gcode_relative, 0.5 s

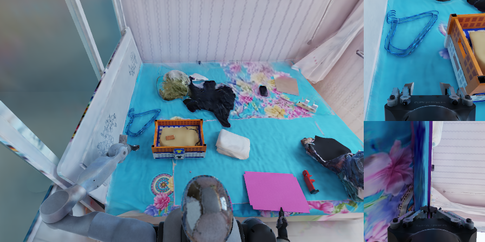R 207 -564 29, 93 -35 -9, 10 -1 100, 5. L 598 389 192, 64 -6 -76, -9 -100 0, 53. Camera -120 66 1236, 67 -1 -74, -2 -100 0

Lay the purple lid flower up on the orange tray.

T1 G91 G1 X27.2 Y0.5 Z23.7 A6.9 B-3.8 C1.9 S0.0
T2 G91 G1 X0.0 Y0.0 Z0.0 A0.0 B0.0 C0.0 S54.0
